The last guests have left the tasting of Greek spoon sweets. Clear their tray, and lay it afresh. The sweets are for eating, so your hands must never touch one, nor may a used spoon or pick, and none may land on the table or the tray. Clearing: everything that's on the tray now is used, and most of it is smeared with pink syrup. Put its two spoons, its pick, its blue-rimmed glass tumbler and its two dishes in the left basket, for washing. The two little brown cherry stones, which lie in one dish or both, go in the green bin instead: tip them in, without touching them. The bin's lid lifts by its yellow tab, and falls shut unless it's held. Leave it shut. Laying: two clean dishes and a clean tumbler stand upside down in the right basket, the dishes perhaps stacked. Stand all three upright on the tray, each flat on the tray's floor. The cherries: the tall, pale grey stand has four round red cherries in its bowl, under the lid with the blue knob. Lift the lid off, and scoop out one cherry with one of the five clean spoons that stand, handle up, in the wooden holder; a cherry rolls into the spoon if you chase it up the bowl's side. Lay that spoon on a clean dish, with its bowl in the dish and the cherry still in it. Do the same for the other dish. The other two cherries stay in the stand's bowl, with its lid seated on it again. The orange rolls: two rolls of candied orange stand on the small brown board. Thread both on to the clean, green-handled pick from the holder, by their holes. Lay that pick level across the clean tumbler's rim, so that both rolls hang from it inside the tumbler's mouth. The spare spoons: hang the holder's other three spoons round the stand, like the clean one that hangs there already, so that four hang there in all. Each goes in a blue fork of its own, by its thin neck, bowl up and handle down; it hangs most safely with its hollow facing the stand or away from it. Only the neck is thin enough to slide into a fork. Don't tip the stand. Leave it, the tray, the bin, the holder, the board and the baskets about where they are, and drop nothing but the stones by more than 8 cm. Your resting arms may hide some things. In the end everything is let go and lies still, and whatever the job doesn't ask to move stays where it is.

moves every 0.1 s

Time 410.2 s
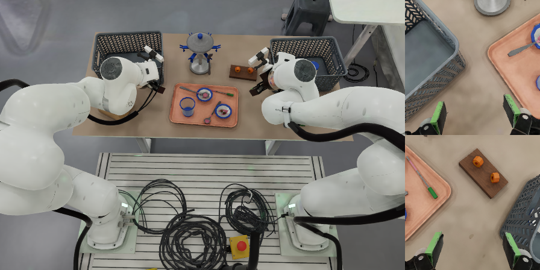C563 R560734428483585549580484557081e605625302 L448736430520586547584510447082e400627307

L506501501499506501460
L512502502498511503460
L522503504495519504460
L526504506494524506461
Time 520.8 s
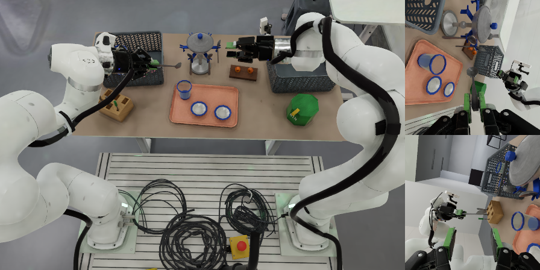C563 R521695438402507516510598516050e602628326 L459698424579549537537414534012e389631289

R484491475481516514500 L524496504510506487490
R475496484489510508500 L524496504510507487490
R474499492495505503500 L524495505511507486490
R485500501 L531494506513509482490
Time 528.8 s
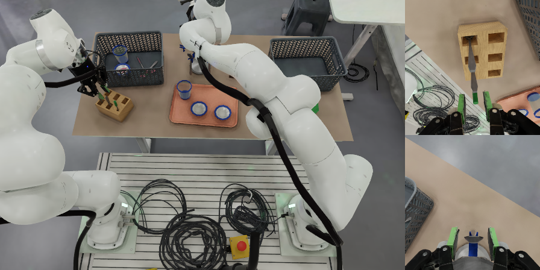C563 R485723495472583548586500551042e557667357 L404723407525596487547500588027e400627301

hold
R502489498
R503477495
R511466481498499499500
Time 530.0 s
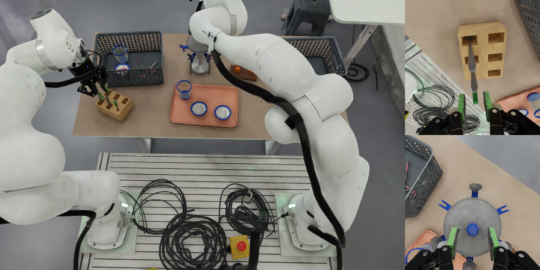C563 R497707475476590537584500555042e565647343 L404723407525596487547500588027e400627301

hold
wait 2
R500508500500504500500 L500506500
R499516501500507500500 L500512500
R497520503501505500500 L500517501
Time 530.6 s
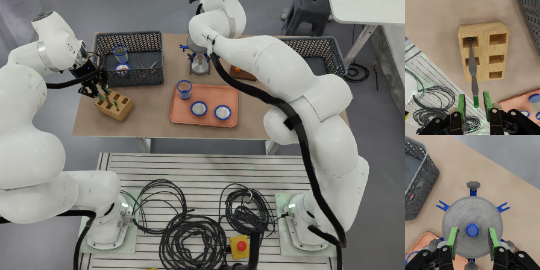C563 R497710474478590537586501550042e565647343 L404725407525596486547501588027e400627301

R497518505 L501516501501501501500
R499508503500501500460 L501514501
R499502501500500500460 L501513501
R498499500500500500461 L499509501501500500474
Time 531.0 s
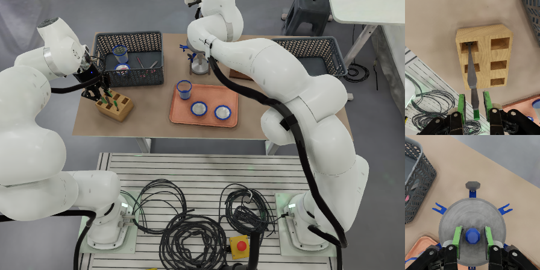C563 R496714476479590538587500549025e563649343 L404732407524596487548500588026e400627303

R499500500500500500470 L500503500501500500474
R500501501500500500479 L500499500500500500476
R500501501500500500480 L500500499500500500486
R500501501500500500480 L500500499500500500489
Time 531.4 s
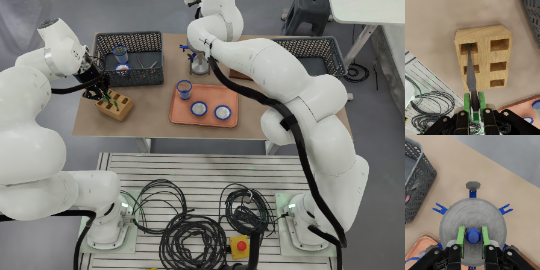C563 R496714476479590538587500549020e563649343 L404732408524596487548500588012e400627303

L500500499500500500489
L500500499500500500489
hold
R500490500 L500488499
R501479500 L501476499
R512474506 L500461500
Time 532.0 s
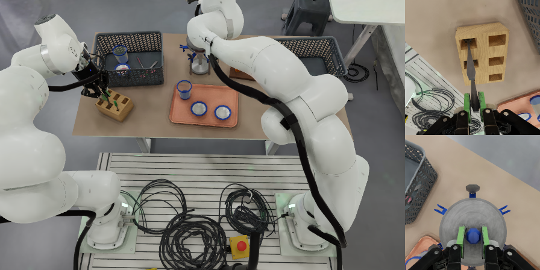C563 R497710476479590538587500549020e564649344 L404726407524596487548500588012e400627301

R524478511500498500490 L500456500
R541486520 L507454505501504501490
R547488524500497501490 L515454509502509501490
R548488524499496501490 L534466519505519502490
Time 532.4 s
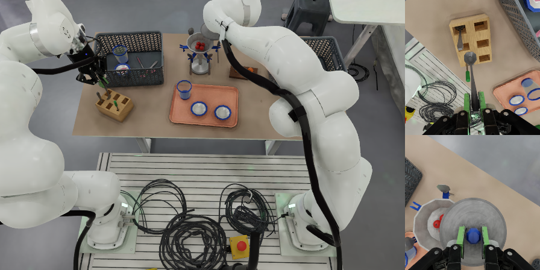C563 R514704485478590538586499551020e570647347 L409707410522597488557497582012e400628299

R545488523499496501490 L545479527507526503490
R532490516 L553489533508529503490
R521493512500498501490 L551488534508529503490
R507497505 L549486532508528503490
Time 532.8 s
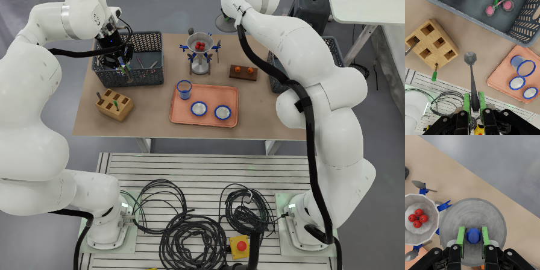C563 R527701491476590536584500554020e575647351 L431701421514599492586492550012e402627308

R501497502 L551486532508528503490
R498498499 L552487532508529503490
R498498499 L550487534508529503490
R500498500 L550486533508529503490
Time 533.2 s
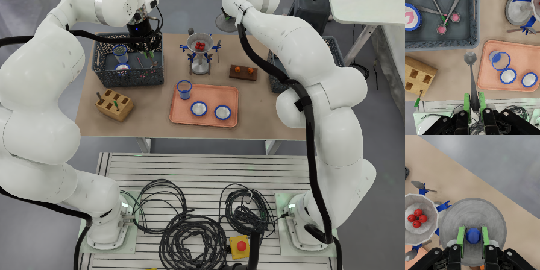C563 R527701491476590536584500555020e575647352 L450696432509600499599491514012e406628319

R500498500 L551486533508529503490
R499498499 L551486533508529503490
L552486533508528502490
L546492530507524502490
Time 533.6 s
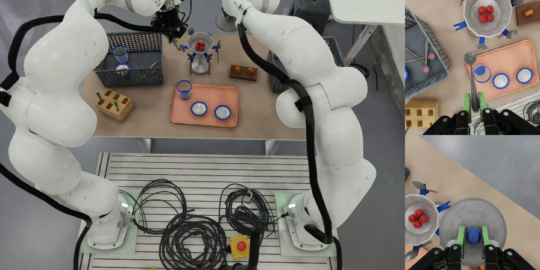C563 R527701491476590536584501555020e575647352 L472690444507599508595496470012e412631332

L539498528506521502490
L525509522504513502490
L516515517502506500490
L505511508
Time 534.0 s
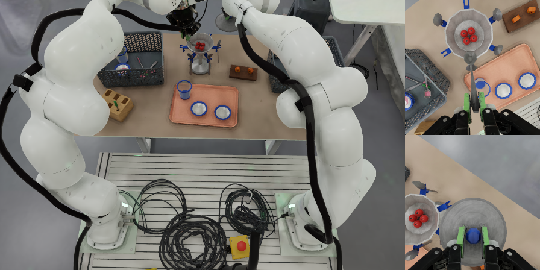C563 R527701491476590536584501555020e575647351 L484693453506599512587500451012e418635342

L502503503
L499498500
hold
hold
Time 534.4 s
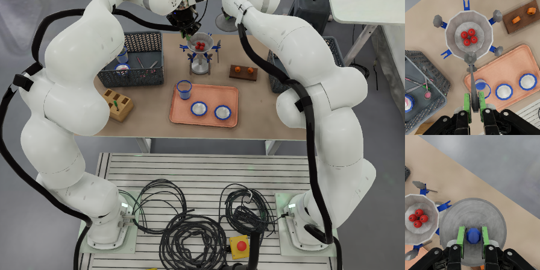C563 R527701491476590536584501555020e575647351 L484694453507599512587500450012e418635342

hold
hold
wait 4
L497501505499507501490
L494502509499513501490
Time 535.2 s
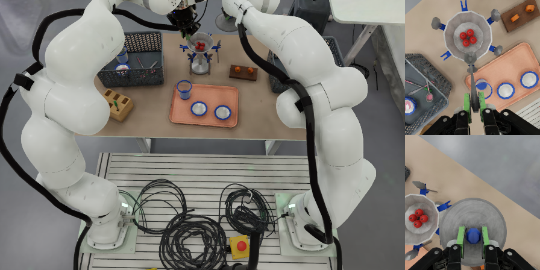C563 R527701491476590536584501555020e575647351 L484694455507599512583500444012e418636344

L490504515498518501490
L489504516498521501490
L488503516497522501490
L489503516497523501490
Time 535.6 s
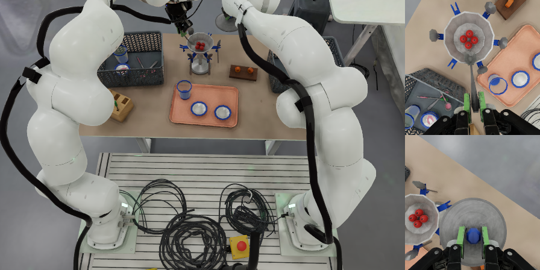C563 R527701491476590536584501555020e575647351 L479696461509599506562500421012e418640351

L493506513497518502490
L498510510497512503490
L504514506497505505490
L505515505497501506490
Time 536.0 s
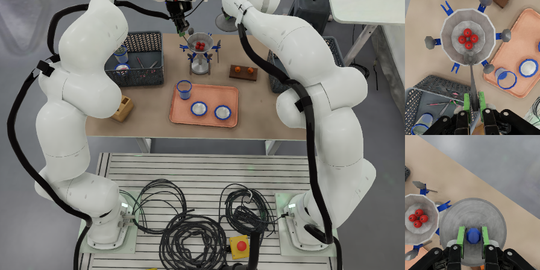C563 R527701491476590536584501555020e575647351 L478700465506600501550498413012e420645358

L507512504499500503490
L506509505
L504507504503500496490
L505509503504500493490
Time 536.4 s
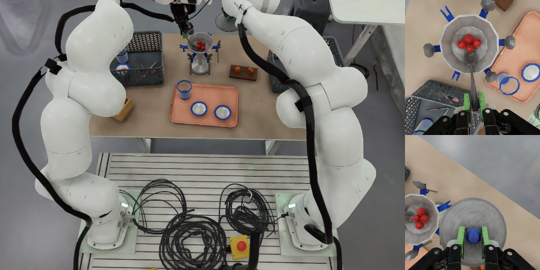C563 R527701491476590536584501555020e575647351 L482705468507600502549498413012e421647360

L503511501506500490490
L500511498507500489490
L500511498508500488490
L500512497508500487490
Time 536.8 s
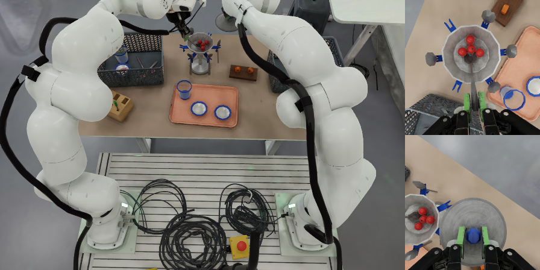C563 R527701491476590536584501555020e575647351 L483709468523597512549499413012e416640352

L502511499508500488490
L503509499507500489490
L505507500505500492490
L506505501504500494490
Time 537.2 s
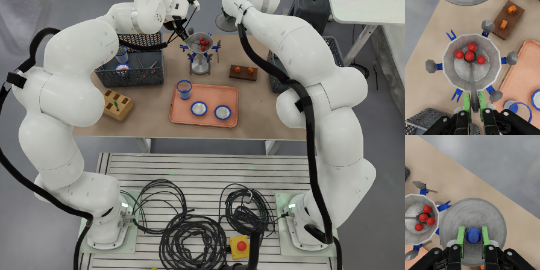C563 R527701491476590536584501555020e575647351 L484712469537591520549499413012e413636346

L506503502503500495490
L506502502503500495490
L501497500503500495490
L500492498503500495490
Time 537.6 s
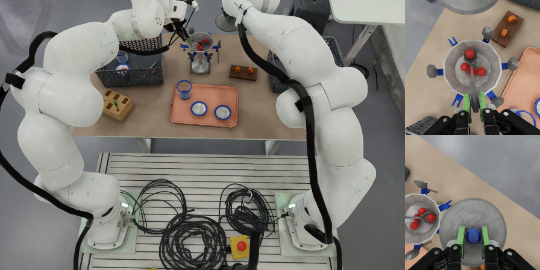C563 R527701491476590536584501555020e575647351 L486712470542588523549499413012e412636346

L495492494504500493490
L492496493506500490490
L488502492507500488490
L489504491508500488490
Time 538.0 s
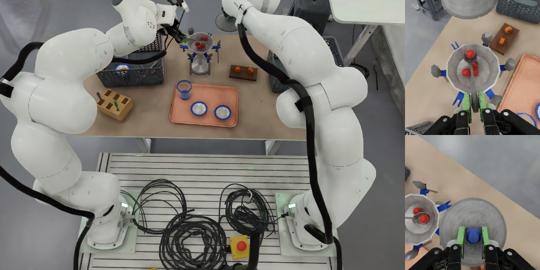C563 R527701491476590536584501555020e575647351 L482710468555578530549499413012e410633339

L491503492507500489490
L491503493506500490490
L495501495503501495490
L498500498
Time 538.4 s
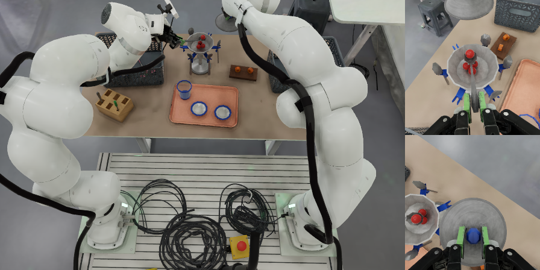C563 R527701491476590536584501555020e575647351 L479711466563569535549499413012e409631336

L502499499
hold
hold
hold
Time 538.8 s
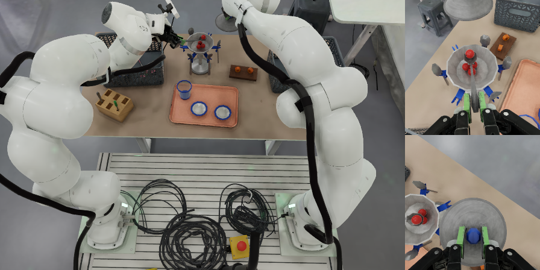C563 R527701491476590536584501555020e575647351 L480711466563569535549499413012e409631335

hold
L503491489
L506482479
L511479464
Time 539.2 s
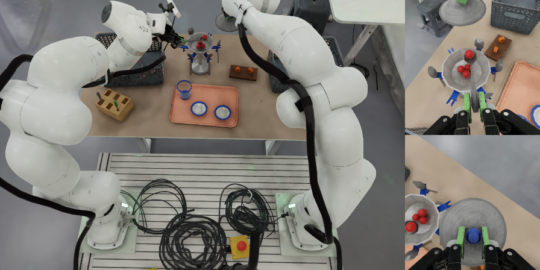C563 R527701491476590536584501555020e575647351 L482706461563569535549499413012e409630330

L513486457
L515499455499500501490
L514504456
L514510456500499501490
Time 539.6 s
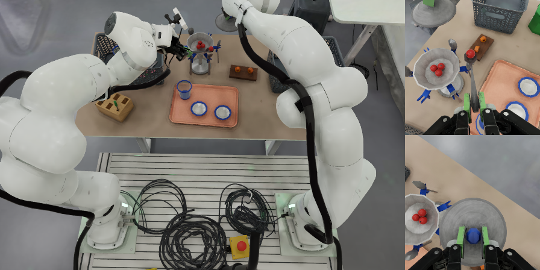C563 R527701491476590536584501555020e575647351 L488705442562571533548499412012e410628315

L514513457
L514517457500500501490
L513518459
L512520460500500501490
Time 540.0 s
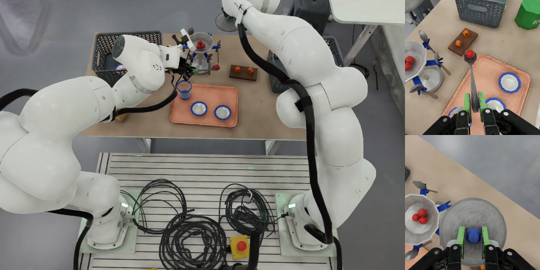C563 R527701491476590536584501555020e575647351 L494712425562572533548499412012e410628304

L512521460
L512524461500499501490
L512526464
L511530466500500501490
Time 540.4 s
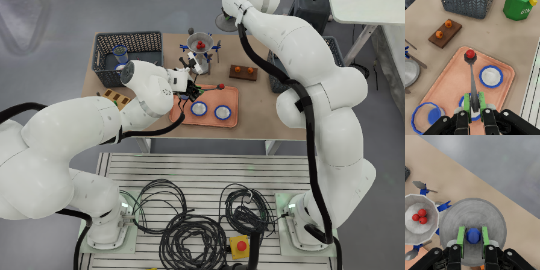C563 R527701491476590536584501555020e575647351 L499723409560573532548499412012e409628299

L510532468
L508533474
L508532478501500501490
L506528486
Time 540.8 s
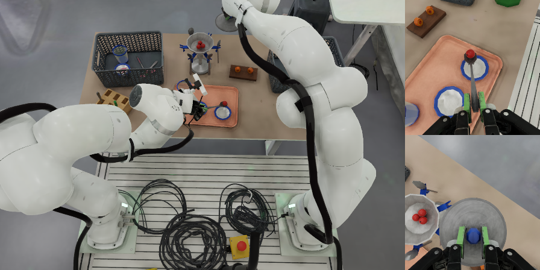C563 R527701491476590536584501555020e575647351 L502736397560574532548500412012e411628302

L504524493
L501512500
L500504501
hold
